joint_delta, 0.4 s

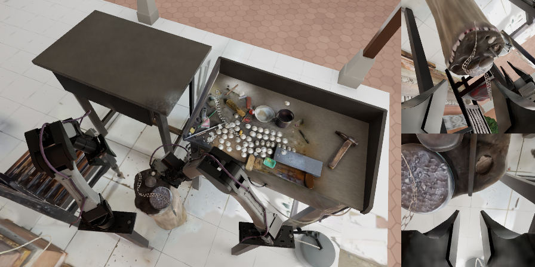R joints 59 138 75 2 -10 -15, 226 98 -113, 10 49 -87, 97 -24 -2, 27. L joints 32 112 61 -41 25 -5, 271 392 -2, 18 -38 -91, 56 -72 41, 60. Camera -147 -41 969, 52 2 -85, 8 -100 3

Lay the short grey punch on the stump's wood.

R446292417385473455526 L500500500500500500501
